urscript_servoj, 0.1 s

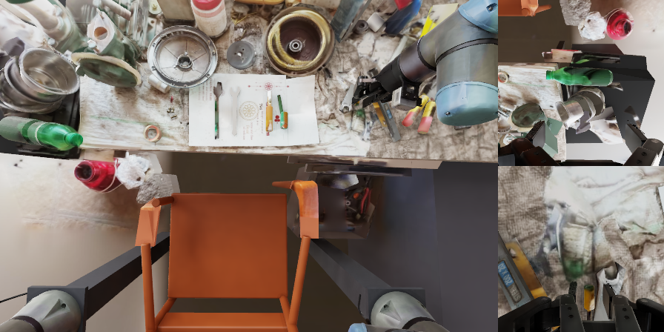R joints 83 -61 99 -125 -83 1, 616 -388 26, -5 15 -99, 14 98 14, 32. L joints 73 -126 113 -103 -82 -14, 371 538 410, 46 1 -89, 1 100 2, 87. Camera 374 -61 625, 8 0 -100, 0 -100 0
servoj([1.4417, -1.0582, 1.7197, -2.1734, -1.4428, 0.0169]) # right
rq_move(162) # right
servoj([1.2666, -2.2063, 1.9686, -1.7935, -1.4303, -0.2428]) # left
rq_move(1) # left

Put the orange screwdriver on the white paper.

servoj([1.4434, -1.0507, 1.7248, -2.1807, -1.4440, 0.0186]) # right
rq_move(171) # right
rq_move(0) # left
